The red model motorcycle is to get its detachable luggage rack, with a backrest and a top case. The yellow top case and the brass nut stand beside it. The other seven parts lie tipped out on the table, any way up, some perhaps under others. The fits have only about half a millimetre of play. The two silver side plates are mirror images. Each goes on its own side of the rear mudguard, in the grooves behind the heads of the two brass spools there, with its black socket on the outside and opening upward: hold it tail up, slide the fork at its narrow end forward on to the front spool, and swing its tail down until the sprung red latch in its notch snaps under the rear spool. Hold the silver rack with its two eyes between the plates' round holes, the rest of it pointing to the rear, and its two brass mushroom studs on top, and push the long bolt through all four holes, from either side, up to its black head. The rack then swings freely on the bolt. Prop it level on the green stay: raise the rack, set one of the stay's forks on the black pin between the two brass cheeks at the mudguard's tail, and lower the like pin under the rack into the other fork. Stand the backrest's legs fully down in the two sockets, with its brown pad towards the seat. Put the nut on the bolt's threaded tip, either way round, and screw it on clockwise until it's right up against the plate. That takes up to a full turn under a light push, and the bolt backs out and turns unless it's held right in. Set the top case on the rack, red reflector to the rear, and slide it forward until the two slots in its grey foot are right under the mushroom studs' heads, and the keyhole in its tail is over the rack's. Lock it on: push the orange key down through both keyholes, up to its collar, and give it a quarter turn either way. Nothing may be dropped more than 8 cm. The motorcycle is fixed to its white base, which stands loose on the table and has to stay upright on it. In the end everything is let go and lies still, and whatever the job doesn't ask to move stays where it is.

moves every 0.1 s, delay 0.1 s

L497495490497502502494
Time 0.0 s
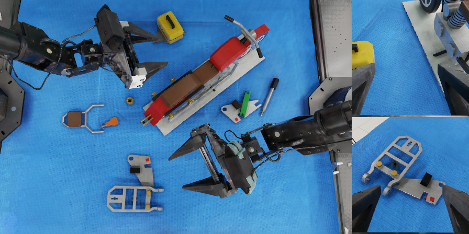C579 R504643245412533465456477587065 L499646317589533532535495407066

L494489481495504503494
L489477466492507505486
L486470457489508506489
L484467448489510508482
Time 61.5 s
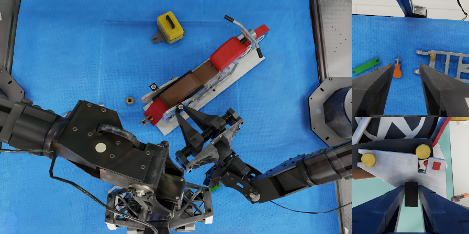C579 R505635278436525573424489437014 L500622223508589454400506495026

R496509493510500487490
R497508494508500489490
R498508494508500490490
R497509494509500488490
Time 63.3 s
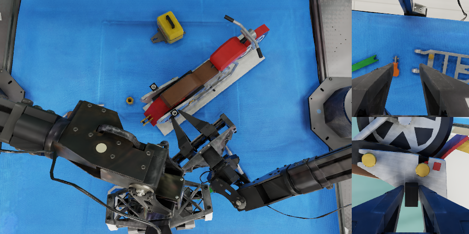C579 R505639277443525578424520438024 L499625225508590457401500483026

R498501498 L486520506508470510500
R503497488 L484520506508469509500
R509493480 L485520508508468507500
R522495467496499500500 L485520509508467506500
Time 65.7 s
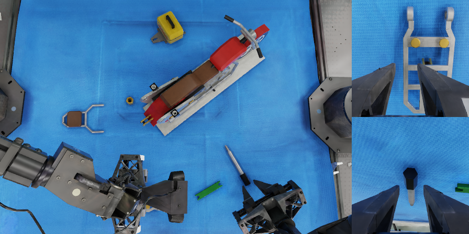C579 R552664237486588545412510453025 L484660235515599499496499400022

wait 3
R499504502499499502500 L501502502
R498507504499499504500 L502505504
R497508505498499505500 L503506505
R497506504499499504500 L502506505500501501500
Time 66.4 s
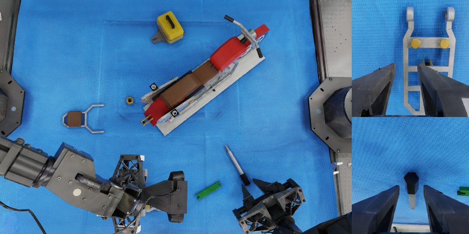C579 R552667238483588544412506453025 L484661235515599499496499400022

R497505504499499503500 L502506503
R497505504499500503500 L502506502
R498506504498500503500 L502506500
R498505503 L502504500
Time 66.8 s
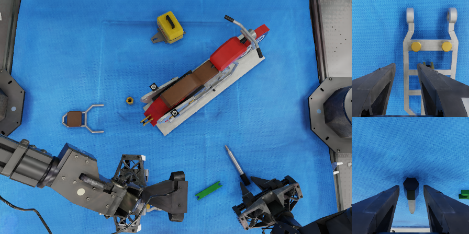C579 R551669239480588542412503453025 L485663235514599499495500400022

R498503503 L502502501
R498501502 L501500501
hold
hold
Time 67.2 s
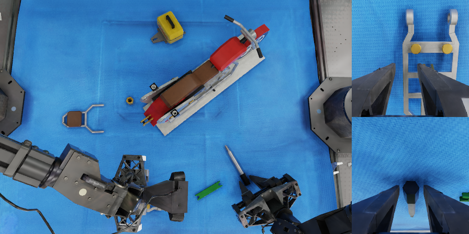C579 R551670239479589541412501453025 L485664235514599499495500400022

hold
L502503501
L502506501
L502508501
L501508501
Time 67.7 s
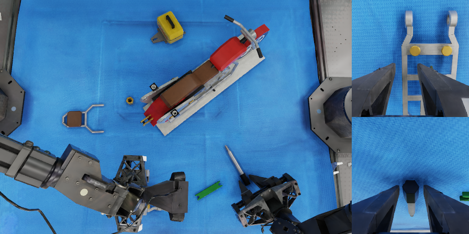C579 R551670239479589541412501453025 L485665235515599499495499400022

L501508501
L501505501
L500503502
hold
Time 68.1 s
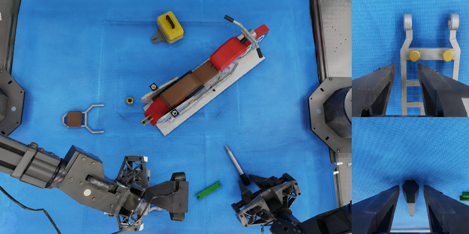C579 R551670239479589541412501453025 L485667234515599499495499400022

L500501502
hold
hold
hold
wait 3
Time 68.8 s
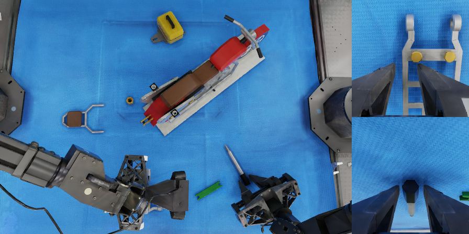C579 R550670239479589541412501453025 L485667235515599499495499400022

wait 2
R500500500500500500475 L500499500500500500478
R500499500500500500475 L500499500500500500478
R501500500500500500485 L499500500500500500490
R500500499500501500485 L500499500500500500495
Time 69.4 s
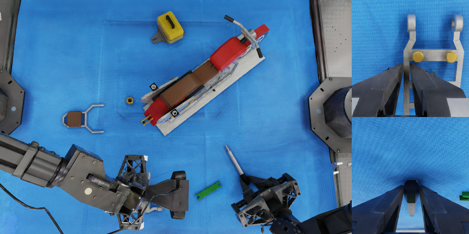C579 R550670239479589541412501453016 L485667235515599499495499400006

R500500499500500500485 L500499500500500500495
L500499500500500500495
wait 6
R500488500 L500489500
R500476500 L500477500
R490458500 L499458506499497500495
R480447499498498502490 L500441510498494499495
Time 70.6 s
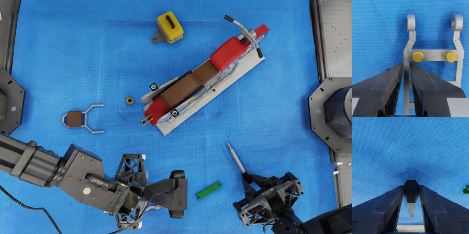C579 R551666240480588543412503453016 L483665236511599500496501400006

R463446502498496503490 L497435522497487501495
R450449506498494503490 L492436533496482502495
R442451508499493503490 L488441542495477505495
R439452509500492504490 L486443546495474507495
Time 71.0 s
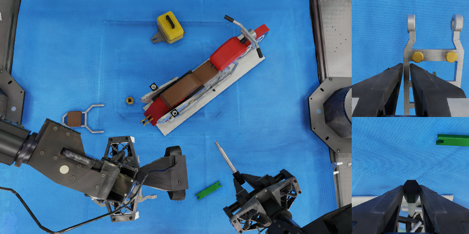C579 R537649242477588541416503446016 L480644247506600499515498401006

R442456510501492504490 L484449549494471512495
R446463512502493504490 L484449548494470515495
R460479515501496503490 L489457548494471516495
R471491516 L493464547494474515495
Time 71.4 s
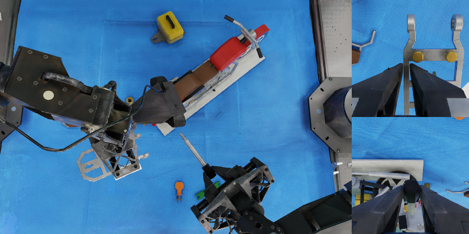C579 R519637247471587541420502440016 L473629264488599492549499413006

R484496509 L502483532496484509495
R491496503 L509499519498492504495
R494494498 L510505505
R495494498 L507502499
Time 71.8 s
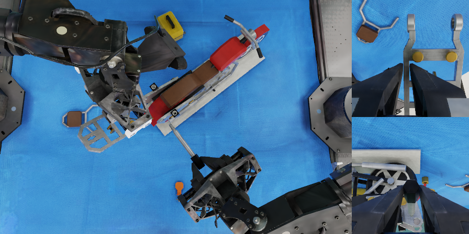C579 R516638250471587541420501440016 L473626273481597487561501421006

R496494498 L505499499
R496494498 L505499499
R497495498 L505499499
R498496499 L505499500
